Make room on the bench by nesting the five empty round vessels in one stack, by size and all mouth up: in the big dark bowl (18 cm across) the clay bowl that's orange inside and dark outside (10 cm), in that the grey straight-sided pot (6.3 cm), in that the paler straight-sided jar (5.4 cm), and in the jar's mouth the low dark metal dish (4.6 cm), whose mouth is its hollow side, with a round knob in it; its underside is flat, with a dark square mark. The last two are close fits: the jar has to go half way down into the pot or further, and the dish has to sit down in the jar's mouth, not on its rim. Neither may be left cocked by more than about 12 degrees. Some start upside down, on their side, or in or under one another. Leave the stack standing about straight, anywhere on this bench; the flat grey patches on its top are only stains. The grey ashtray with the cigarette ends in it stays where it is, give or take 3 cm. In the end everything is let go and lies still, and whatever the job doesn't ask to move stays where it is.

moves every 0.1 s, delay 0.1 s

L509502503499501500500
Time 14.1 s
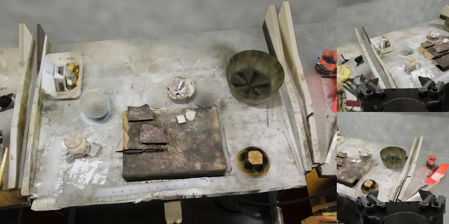C561 R607650292470558576593498538090e607623151 L384653288529560575593501463090e391620147

L517504505
L539509511498505500500e488481504
L555513516496507501500e479475511
L566518517494508501500
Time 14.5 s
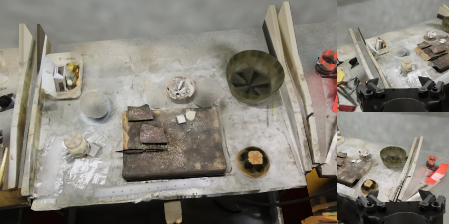C561 R607650292470558576593498538090e607623151 L397656292531562572591502460090e386617151

L570517518495508500500
L572515519495509500500e462485539
L572515518495509501500e456478552
L571519515495509502500
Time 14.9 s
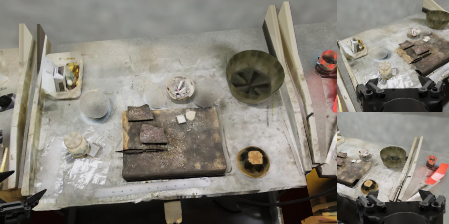C561 R607650292470558576593498538090e607623151 L424662301536567564587500451090e372611168

L571518514495508501500
L570517514495508501500
L570517514496508502500e473470606
L569517514496507502500e488468615
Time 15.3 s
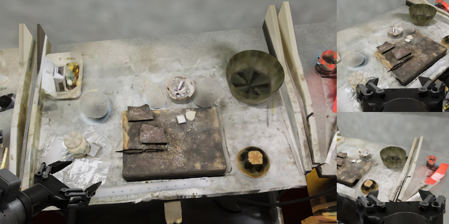C561 R607650292470558576593498538090e607623151 L453669307540572557582498443090e361603204

L569518512496508502500
L567517515496507502500
L566517516496506502500
L566515517497505503500e550484599
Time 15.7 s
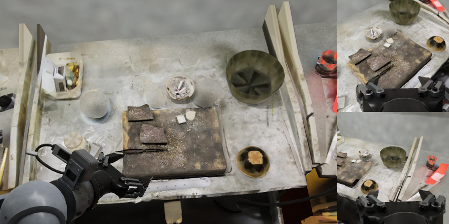C561 R607650292470558576593498538090e607623151 L481676312543576548577497436090e369594249

L567515517497505503500e559489588
L566515517498504504500
L566515517498503503500
L568515516498503503500
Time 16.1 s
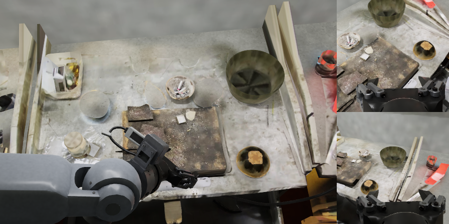C561 R607650292470558576593498538090e607623151 L509682317542580542573498432090e395592281

L567515518497502504500
L568514517497501504500
L567514519498501504500
L558525516498501503500
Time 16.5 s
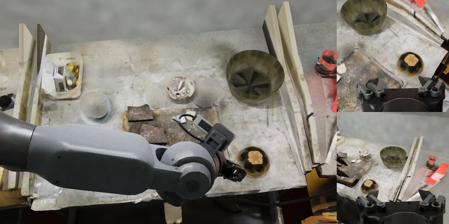C561 R607650292470558576593498538090e607623151 L538689321538585537571499429090e423596296

L548534515498501502500
L525533508
L508527505
L500515503
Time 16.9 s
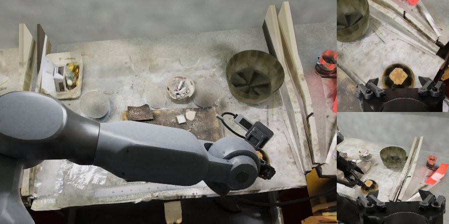C561 R607650292470558576593498538090e607623151 L550700325537586536570500429090e440602299

L500506500
hold
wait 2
L503505502
L506510503
